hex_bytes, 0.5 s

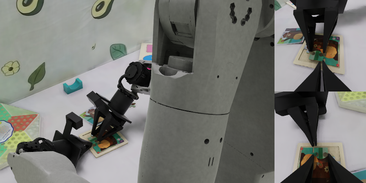R -115 800 845, -58 67 -46, -57 7 82, 28. L -140 806 807, 61 45 65, 73 1 -69, 4. Camera 823, 0 61 80, 100 0 0

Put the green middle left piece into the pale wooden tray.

7FE7DB82D800800800BB0800800800800800800F56
